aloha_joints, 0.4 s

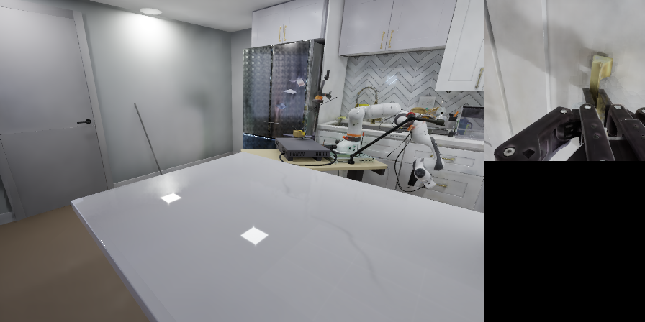R joints -44 77 4 -86 100 125 -77, 576 -271 -376, 78 41 -47, 37 29 88, 10. Camera -1255 -1826 404, 13 94 -31, 99 -14 0
[-0.771, 1.347, 0.074, -1.493, 1.741, 2.184, -1.351, 0.11]

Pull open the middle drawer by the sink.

[-0.856, 1.304, 0.014, -1.571, 1.705, 2.138, -1.393, 0.00]
